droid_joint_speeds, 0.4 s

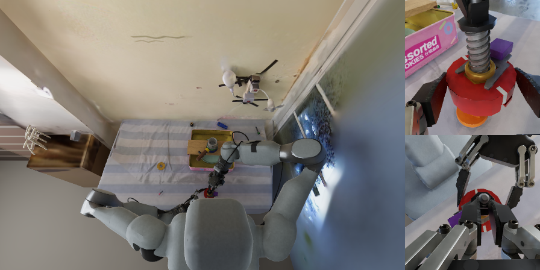R joints 44 59 -100 108 44 6 -54, 234 -2 141, -47 33 -82, 59 81 -1, 13. L joints 12 -31 102 -122 -28 -24 -37, 228 1 69, 52 -78 -35, -83 -56 0, 68. Camera 36 25 1293, 43 1 -90, 0 -100 -1

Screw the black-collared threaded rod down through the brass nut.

[0.05, -0.60, -0.13, 0.59, 0.34, -0.77, 0.81, 1.00, 0.00, 0.01, 0.00, 0.01, 0.00, -0.01, 0.01, 0.47]
